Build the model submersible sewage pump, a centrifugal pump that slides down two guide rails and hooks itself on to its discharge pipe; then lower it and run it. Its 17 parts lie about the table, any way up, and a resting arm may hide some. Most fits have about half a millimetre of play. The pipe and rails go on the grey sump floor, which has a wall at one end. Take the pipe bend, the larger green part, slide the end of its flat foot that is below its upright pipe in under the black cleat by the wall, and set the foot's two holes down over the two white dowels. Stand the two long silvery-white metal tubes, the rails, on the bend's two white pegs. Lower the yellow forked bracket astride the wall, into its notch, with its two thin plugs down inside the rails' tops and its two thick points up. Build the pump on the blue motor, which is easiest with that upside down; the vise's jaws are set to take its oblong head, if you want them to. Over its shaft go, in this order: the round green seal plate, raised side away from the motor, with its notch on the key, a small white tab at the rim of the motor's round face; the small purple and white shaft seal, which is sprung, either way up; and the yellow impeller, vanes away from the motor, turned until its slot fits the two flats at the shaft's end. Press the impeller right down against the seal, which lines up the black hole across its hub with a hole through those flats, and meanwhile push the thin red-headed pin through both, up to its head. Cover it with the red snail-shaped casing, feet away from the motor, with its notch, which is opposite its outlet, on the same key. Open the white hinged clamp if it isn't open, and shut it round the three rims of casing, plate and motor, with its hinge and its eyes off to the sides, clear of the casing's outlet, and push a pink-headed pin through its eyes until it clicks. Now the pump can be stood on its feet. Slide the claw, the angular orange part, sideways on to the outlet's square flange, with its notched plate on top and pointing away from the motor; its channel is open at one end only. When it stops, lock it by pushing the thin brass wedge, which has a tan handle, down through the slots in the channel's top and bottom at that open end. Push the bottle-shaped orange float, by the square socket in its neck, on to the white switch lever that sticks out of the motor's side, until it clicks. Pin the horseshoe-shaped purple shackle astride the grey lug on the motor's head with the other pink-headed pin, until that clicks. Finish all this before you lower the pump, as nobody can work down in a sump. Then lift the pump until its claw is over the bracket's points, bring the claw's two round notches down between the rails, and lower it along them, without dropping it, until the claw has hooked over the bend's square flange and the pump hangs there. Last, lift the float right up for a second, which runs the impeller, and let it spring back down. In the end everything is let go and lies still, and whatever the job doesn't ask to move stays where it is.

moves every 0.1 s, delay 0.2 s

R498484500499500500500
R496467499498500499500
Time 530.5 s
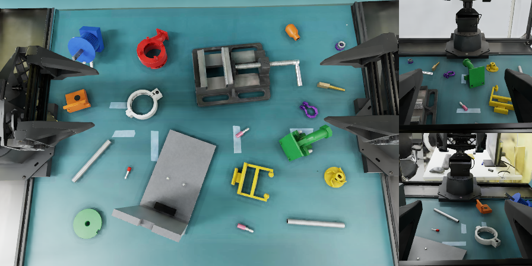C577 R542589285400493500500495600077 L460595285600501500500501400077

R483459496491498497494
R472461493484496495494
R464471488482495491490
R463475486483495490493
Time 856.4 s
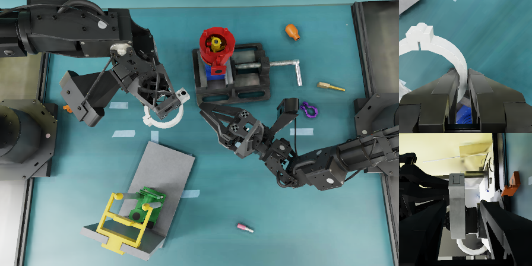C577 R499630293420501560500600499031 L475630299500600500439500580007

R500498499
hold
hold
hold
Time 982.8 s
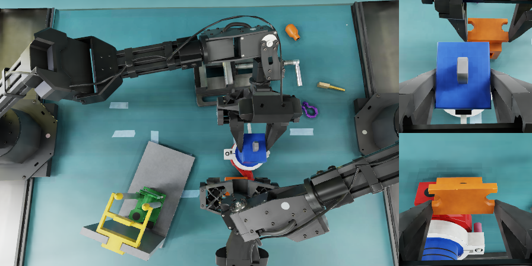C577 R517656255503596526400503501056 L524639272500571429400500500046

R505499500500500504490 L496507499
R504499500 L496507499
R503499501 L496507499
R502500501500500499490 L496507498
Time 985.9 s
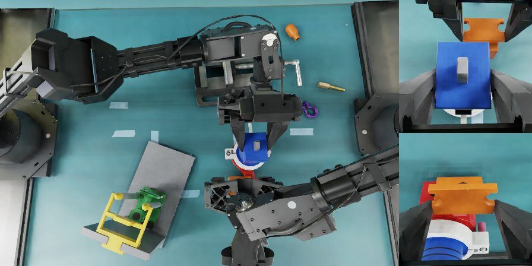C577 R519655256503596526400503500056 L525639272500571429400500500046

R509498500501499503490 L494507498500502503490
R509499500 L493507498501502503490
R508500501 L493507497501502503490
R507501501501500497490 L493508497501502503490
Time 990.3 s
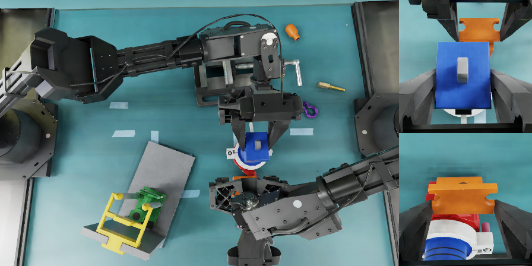C577 R522655256504596526400505497056 L525639272502571429400502499046

R503501500 L492508497501502504490
R503501500 L492508497500503504490
R503501500 L492508497500503504490
R503501501 L492508497501502504490
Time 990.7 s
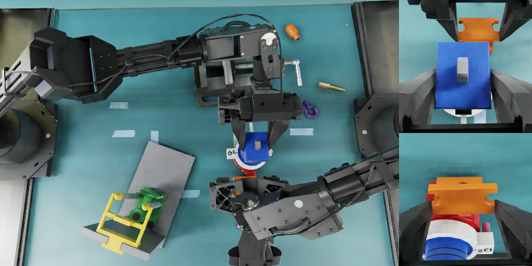C577 R522655256504597526400504497056 L525639272502571429400502499046

R503501501 L492508497501502504490
R502501500 L492508497501502505490
R503501501 L492508497500502505490
R503501501 L492508497500502504490
R503501501 L492508497501502504490
R503501501 L492507497501503504490
R503501500 L492508497500503504490
R503501500 L492508497500502504490
R503502500501500498490 L491508497501502505490
R503503500501500496490 L492507497501502504490
R504503500501500496490 L492508497500502504490
R505502499501499496490 L492507497500502504490
R508502500501500498490 L492507497501502504490
R509501499501500500490 L492507497501502504490
R509500499501500502490 L492507497500502504490
R510499500500500502490 L492507497500502504490
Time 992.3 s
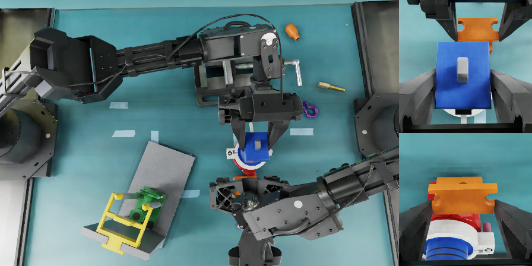C577 R522655256504596526400505497056 L525639272502571429400502499046

R509499500 L492507497501502504490
R509500501 L492507497501503504490
R507501501501500497490 L491507496501503504490
R507502502502500495490 L491508496501503505490
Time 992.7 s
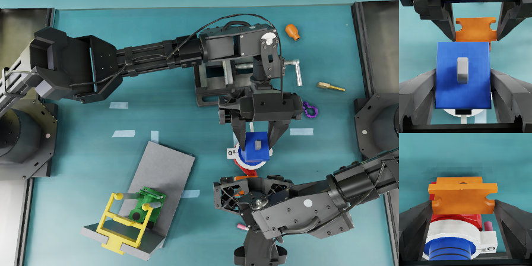C577 R523655256500597525400501497056 L526639272502571429400502499046

R506503501502500494490 L491508496501503505490
R506504500502501492490 L490508496500503505490
R505504500501501494490 L490508496500503505490
R504503500501501495490 L490508496500503505490
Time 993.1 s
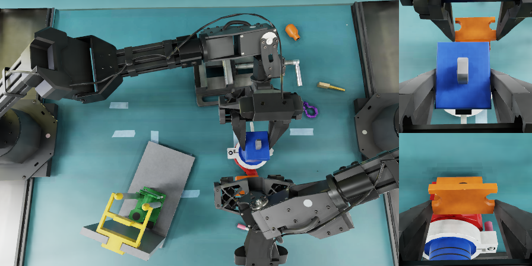C577 R524655256502597526400503496056 L526639273503571429400502499046

R505502500500501498490 L491508496500503505490
R506501499500500500490 L491508496500503505490
R506501499 L490509496500503505490
R504501499 L491509496500502505490
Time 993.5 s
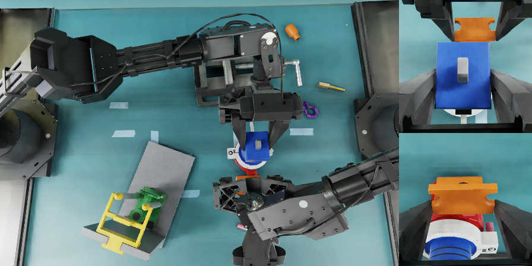C577 R524655256504596526400505496056 L526639273502571429400502499046

R504501499 L491508496500502505490
R504502499 L491508496500502505490
R504502499 L491508496500502505490
R503501499 L491508496500502505490
R503501499 L491508496500502505490
R503501499 L491508496500502505490
R503501499 L491508496500502505490
R503501499 L491508496500502505490
R503501499 L491508496500502505490
R503501499 L491508496500502505490
R503501499 L491508496500502505490
R503502500501500497490 L491508496500502505490
R504503500501500495490 L491508496500502505490
R505503500501500495490 L491508496500502505490
R506502500501500496490 L491508496500502505490
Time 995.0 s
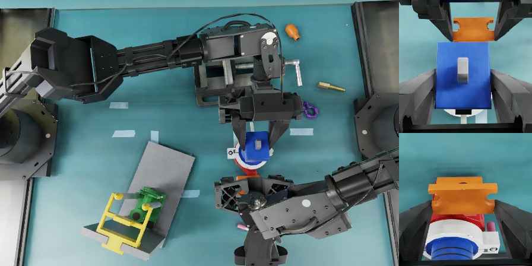C577 R524655256503596526400504496056 L526639273502571429400502499046

R507501499501500498490 L491508496500502505490
R509501499501500500490 L491508496500502505490
R510500499500500502490 L491508496500502505490
R510499500500501503490 L491508496500502505490
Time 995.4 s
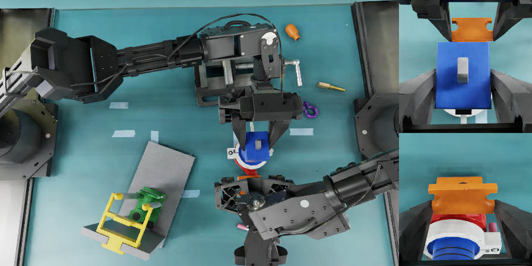C577 R525655256505596526400506496056 L526639273502571429400502499046

R508499500 L491508496500502505490
R506500501 L491508496500502505490
R505501501501500498490 L491508496500502505490
R504502502501500496490 L491508496500502505490
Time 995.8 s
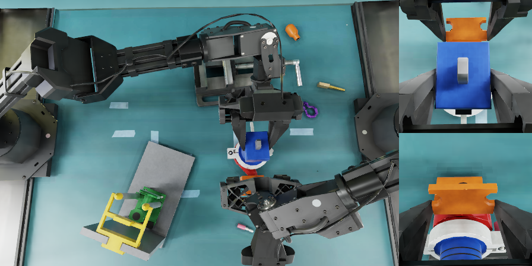C577 R527655256501597526400502496056 L526639273502571429400502499046

R503502501501501494490 L491508496500502505490
R502503501501501493490 L491508496500502505490
R500504500501500495490 L491508496501502505490
R500503500501500497490 L491508496501502505490
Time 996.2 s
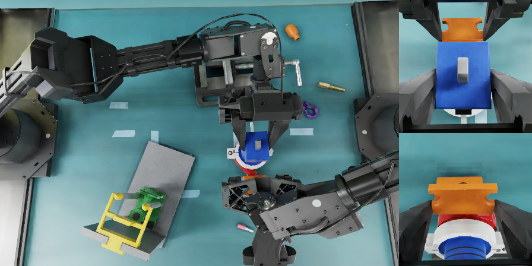C577 R528655256504596526400505496056 L526639273502571429400502499046

R500502501500500499490 L491508497500502505490
R501501501500500501490 L491508497500502505490
L492508497500502505490
L492508497500502505490
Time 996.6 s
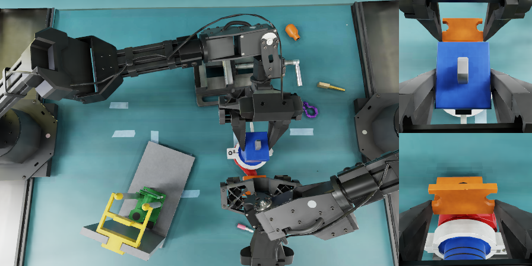C577 R528655256506596527400507497056 L526639272502571429400502499046

L491509497500502505490
L491509497500502505490
L492508497500502505490
L492508497500502505490
L491509497500502505490
L491508497500502505490
L492508497500502505490
L492508497500502505490
L491508497500502505490
L491508497500502505490
L491509497500502505490
R501501500500500498490 L492508497500502505490
R501502500501501497490 L492508497500502505490
R501501499501501497490 L491508497500502505490
R503502499501501497490 L491508497500502505490
R505502499501501499490 L491509497500502505490
